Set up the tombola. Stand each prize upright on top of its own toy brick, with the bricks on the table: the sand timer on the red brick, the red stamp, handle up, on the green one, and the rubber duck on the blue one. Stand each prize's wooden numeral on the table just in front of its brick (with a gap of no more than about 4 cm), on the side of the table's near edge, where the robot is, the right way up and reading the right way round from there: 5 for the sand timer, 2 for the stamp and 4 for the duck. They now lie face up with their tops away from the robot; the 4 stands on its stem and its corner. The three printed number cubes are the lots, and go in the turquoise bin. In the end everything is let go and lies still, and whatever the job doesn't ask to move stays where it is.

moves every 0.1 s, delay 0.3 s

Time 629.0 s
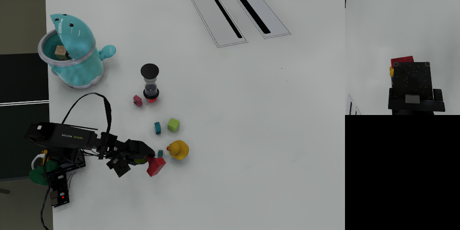C563 R495609283573568494566430528019

R501498509516507496490
R501499509516507496490
R501499509516507496490
R500499509516506497490
R500499508516506497490
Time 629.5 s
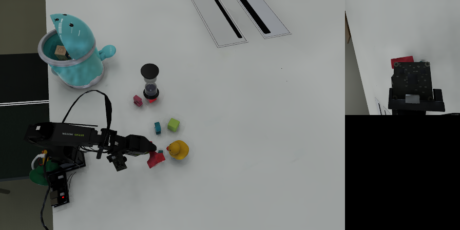C563 R496608287578563502563422494019

R500499508517506498490
R500499509517506498490
R500498509517505498490
R499499509517505499490
R500498509517505498490
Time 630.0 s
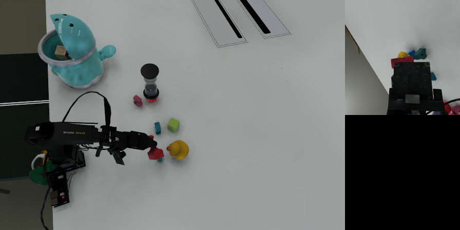C563 R496608291581558509556428460019

R500499509517505499490
R499499509517505500490
R500500509517504501490
R501500509517505500490
R503500510518504501490
